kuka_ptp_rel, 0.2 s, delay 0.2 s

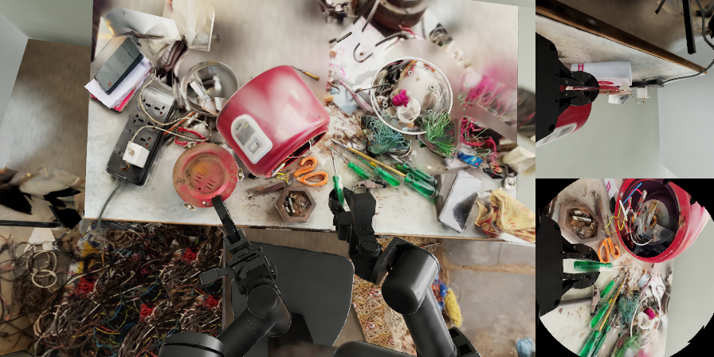R joints 9 -16 30 -131 -39 61 -45, 363 -39 87, 67 16 -72, 24 -97 1, 23. L joints 27 16 -36 -111 124 -71 -35, 295 303 86, 80 58 -15, 12 8 99, 3. Camera 228 148 975, 17 2 -99, 14 -99 0

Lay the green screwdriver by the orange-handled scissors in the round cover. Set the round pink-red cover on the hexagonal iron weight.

R: PTP_REL {A1 -0.71, A2 -0.78, A3 0.35, A4 0.05, A5 -1.54, A6 -0.37, A7 -1.17}
R: GRIP(0.0)
L: PTP_REL {A1 -0.06, A2 -0.03, A3 0.02, A4 0.06, A5 0.06, A6 -0.03, A7 0.09}
L: GRIP(0.0)
